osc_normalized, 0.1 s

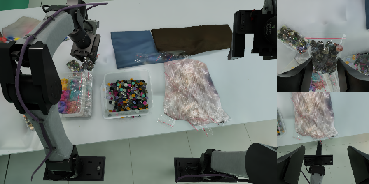R 270 -280 324, 48 -2 -87, -1 -100 2, 87. L 418 217 85, 23 -5 -97, -18 -98 0, 47. Camera -16 3 701, 42 1 -91, 1 -100 0

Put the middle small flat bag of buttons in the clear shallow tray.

[0.000, 0.000, 0.000, 0.000, 0.000, 0.000, -1.00, -0.081, 0.035, -0.004, -0.002, 0.009, 0.026, 0.94]
